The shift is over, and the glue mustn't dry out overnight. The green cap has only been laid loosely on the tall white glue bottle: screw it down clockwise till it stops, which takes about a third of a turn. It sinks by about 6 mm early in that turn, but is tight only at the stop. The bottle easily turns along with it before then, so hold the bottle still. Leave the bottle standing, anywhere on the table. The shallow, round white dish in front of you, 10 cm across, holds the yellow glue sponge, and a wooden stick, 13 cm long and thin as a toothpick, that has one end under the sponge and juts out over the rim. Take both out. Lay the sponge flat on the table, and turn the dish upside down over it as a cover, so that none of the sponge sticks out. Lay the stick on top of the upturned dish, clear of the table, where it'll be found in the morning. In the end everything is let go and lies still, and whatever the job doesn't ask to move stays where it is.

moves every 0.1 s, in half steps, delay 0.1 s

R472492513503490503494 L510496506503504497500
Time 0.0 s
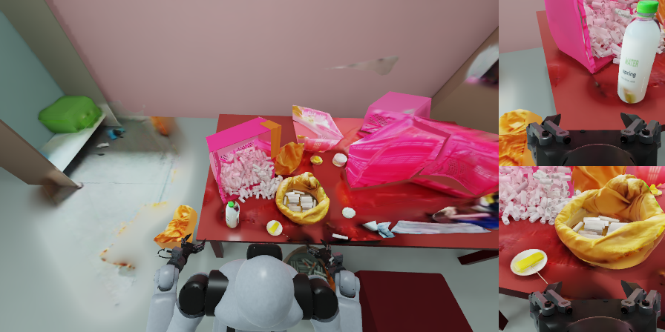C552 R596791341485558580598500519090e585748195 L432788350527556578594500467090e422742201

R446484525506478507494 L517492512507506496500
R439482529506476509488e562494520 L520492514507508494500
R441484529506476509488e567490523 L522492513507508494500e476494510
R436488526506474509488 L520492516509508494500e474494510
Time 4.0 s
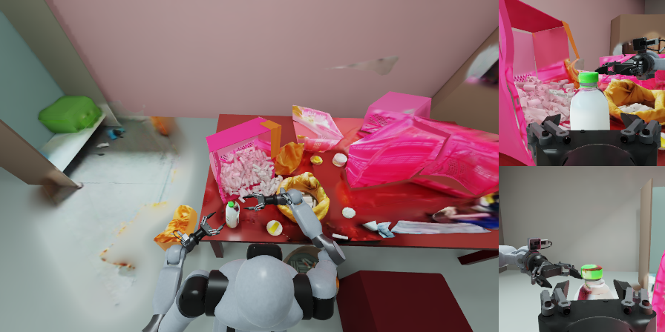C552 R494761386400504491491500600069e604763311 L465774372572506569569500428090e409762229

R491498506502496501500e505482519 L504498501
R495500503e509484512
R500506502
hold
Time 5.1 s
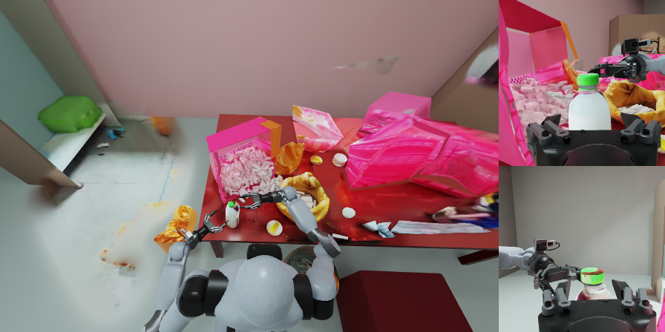C552 R485761387402503483483500599064e599761318 L471774378572506569569500427090e410766235

R462504497e495484522 L542504537
R466502494 L539504536
R478500493 L524502523
R480498494 L519502520
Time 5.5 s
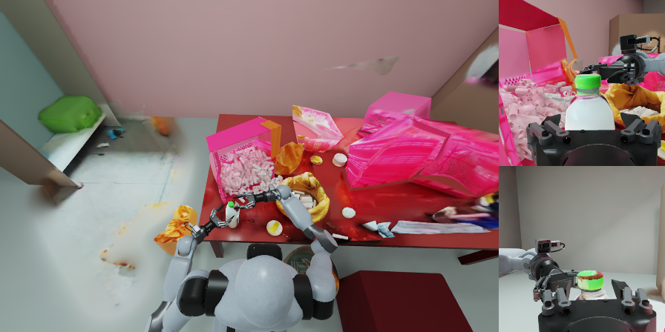C552 R479762386402504481481500598063e597759322 L478774384573506568569500427090e411770242

R481502496 L518504522
R480502493e504488509 L519502520
R484500494e509484510 L514504515
R491502496 L511504510
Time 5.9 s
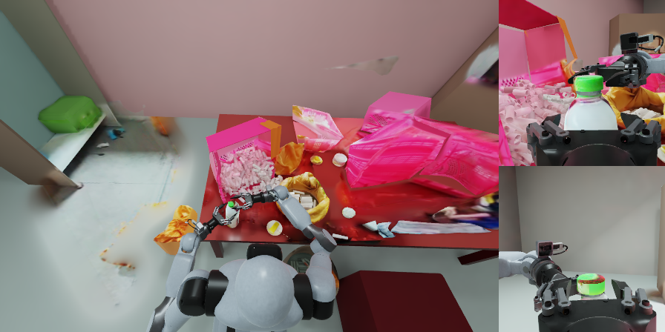C552 R476762385402504482482500598063e596759323 L481774388573506568569500427090e412772246

R496498499500500500494 L503504505500500498494
R498498499500500502494 L500502502500500498494
R498498499500500502488 L498502500500500500488
R498498499500500500488 L500500500500500500488
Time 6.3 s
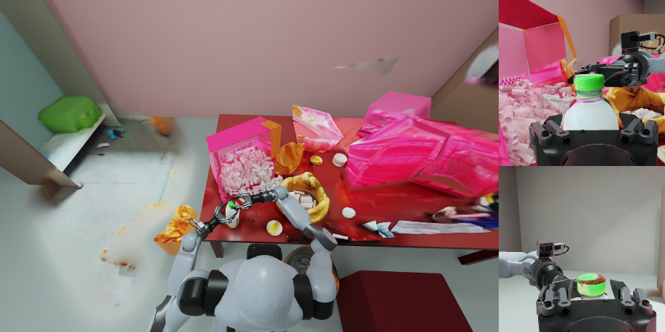C552 R475762385402504482482500598056e597758323 L482775388573506569569500427083e413773247

R498498500500500500488 L500500500500500500488
R500498500500500500488 L500500500500500500488
R500500500500500500488 L500500500500500500494
R500500500500500500488 L500500500500500500494
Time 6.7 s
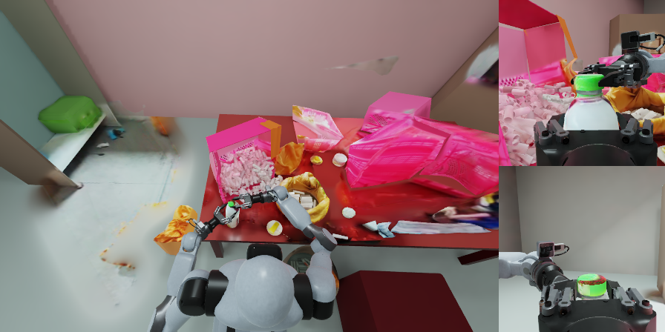C552 R475762385402504482482500598043e596758323 L482775388573506569569500427077e413773247

R500500500500500500488 L500500500500500500494
R500500500500500500494 L500500500500500500504
R500500500500500500494
R500500502500504500494
